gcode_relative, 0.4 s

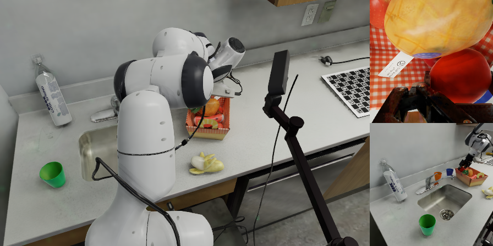R 624 -392 100, 41 18 -89, 23 93 29, 74. Camera -202 0 881, 63 -24 -73, -36 -93 0

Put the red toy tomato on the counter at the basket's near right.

G91 G1 X-12.8 Y7.8 Z25.4 A0.3 B0.3 C0.0 S32.9
